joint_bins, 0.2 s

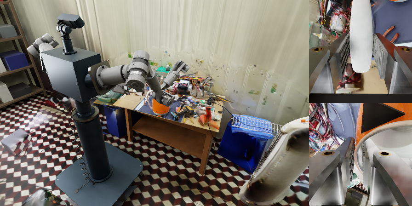R joints -54 98 123 -84 26 107 72, 580 -183 209, 19 49 -85, -91 -23 -33, 8. L joints 53 91 -17 -95 26 68 -19, 467 37 173, 79 -40 -47, -58 -22 -79, 27. Camera -555 -860 910, 70 47 -54, 56 -83 0

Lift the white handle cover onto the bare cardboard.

128 128 128 128 128 128 128 0 148 125 122 133 149 120 167 54
